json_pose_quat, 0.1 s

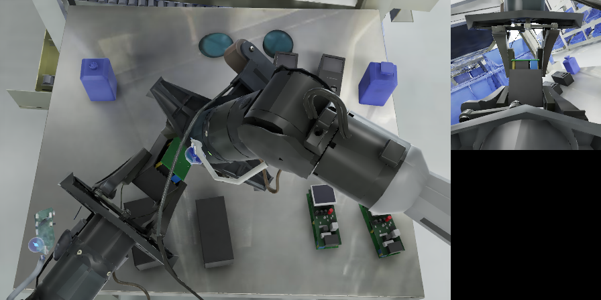R 233 58 205, 30 41 -86, 46 73 51, 34. L 200 94 182, 84 -54 1, -46 -72 -52, 40. Camera -4 20 712, 41 -1 -91, 1 -100 2
{"right": {"position": [0.233, 0.058, 0.205], "rotation": [0.091, 0.273, 0.925, 0.247], "gripper": 0.034}, "left": {"position": [0.200, 0.094, 0.182], "rotation": [0.009, 0.597, -0.376, 0.709], "gripper": 0.040}}

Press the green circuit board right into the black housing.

{"right": {"position": [0.231, 0.054, 0.201], "rotation": [0.084, 0.271, 0.928, 0.240], "gripper": 0.000}, "left": {"position": [0.199, 0.094, 0.182], "rotation": [0.010, 0.596, -0.379, 0.707], "gripper": 0.000}}
